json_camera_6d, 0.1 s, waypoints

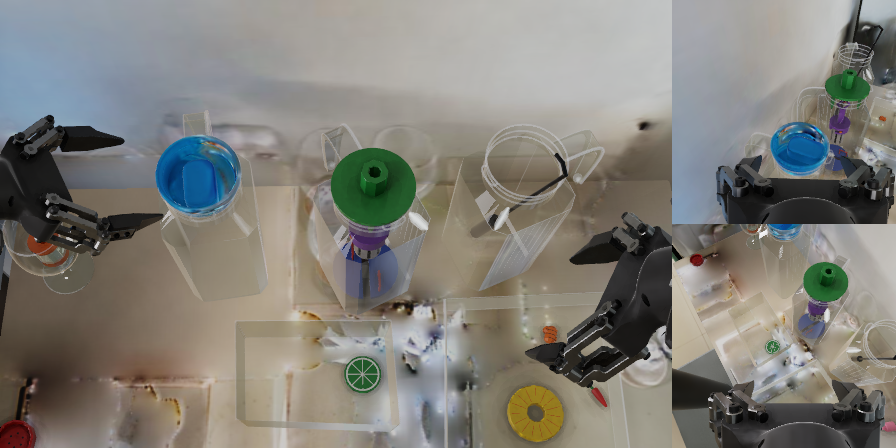R 174 66 640, -34 20 92, 49 -80 35, 89. L -184 -42 743, 69 -11 72, 49 80 -35, 89. Camera 962, 0 -40 -92
{"right": {"position": [0.174, 0.066, 0.640], "rotation": [-0.804, -0.570, -0.169, 0.490, -0.797, 0.354], "gripper": 0.089}, "left": {"position": [-0.184, -0.042, 0.743], "rotation": [0.536, -0.589, -0.605, 0.489, 0.800, -0.347], "gripper": 0.089}}

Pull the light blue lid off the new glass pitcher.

{"right": {"position": [0.119, 0.005, 0.641], "rotation": [-0.900, -0.436, -0.021, 0.385, -0.816, 0.432], "gripper": 0.089}, "left": {"position": [-0.183, -0.043, 0.744], "rotation": [0.533, -0.590, -0.606, 0.491, 0.799, -0.347], "gripper": 0.089}}
